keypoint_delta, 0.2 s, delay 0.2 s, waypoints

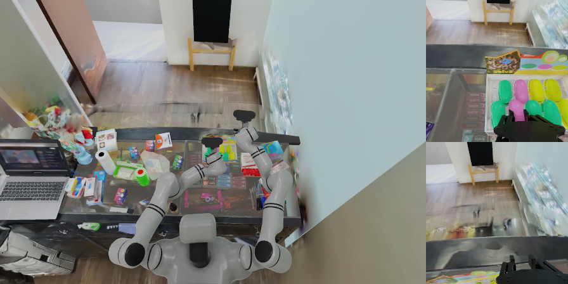R 177 1018 780, 5 76 64, 100 0 -8, 30. L 33 1126 685, -1 82 57, 100 0 2, 21. Camera 1156, 2 82 57, 100 -3 0

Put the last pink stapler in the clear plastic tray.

R499499500505501500496501501 L499460500508501500490501499
